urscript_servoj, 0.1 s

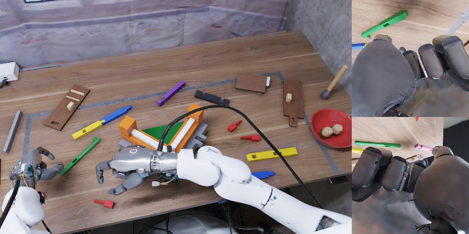R joints -50 -23 -43 -112 -37 3 26, 354 215 145, -19 65 -74, -85 -49 -21, 25, tips -31 -140 247, -30 -176 249, -8 -135 151, 11 -139 143, 32 -146 135. L joints 80 34 -7 -124 36 36 -24, 496 371 86, 35 -36 -86, 72 69 0, 25, tips -21 150 239, -20 182 240, 0 141 147, 18 145 139, 35 150 128. Camera 48 86 883, 55 -12 -83, -21 -98 0
servoj([-0.8690, -0.4072, -0.7556, -1.9544, -0.6452, 0.0553, 0.4607]) # right
rq_move(188) # right
set_thumb([-0.031, -0.140, 0.247]) # right
set_index([-0.030, -0.176, 0.249]) # right
set_middle([-0.008, -0.135, 0.151]) # right
set_ring([0.011, -0.139, 0.143]) # right
set_little([0.032, -0.146, 0.135]) # right
servoj([1.3969, 0.5929, -0.1270, -2.1641, 0.6228, 0.6249, -0.4205]) # left
rq_move(189) # left
set_thumb([-0.021, 0.150, 0.239]) # left
set_index([-0.020, 0.182, 0.240]) # left
set_middle([0.000, 0.141, 0.147]) # left
set_ring([0.018, 0.145, 0.139]) # left
set_little([0.035, 0.150, 0.128]) # left

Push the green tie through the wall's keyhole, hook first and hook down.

servoj([-0.8671, -0.4065, -0.7568, -1.9529, -0.6435, 0.0562, 0.4601]) # right
rq_move(189) # right
servoj([1.3850, 0.5839, -0.1040, -2.1308, 0.6262, 0.6106, -0.3926]) # left
rq_move(192) # left
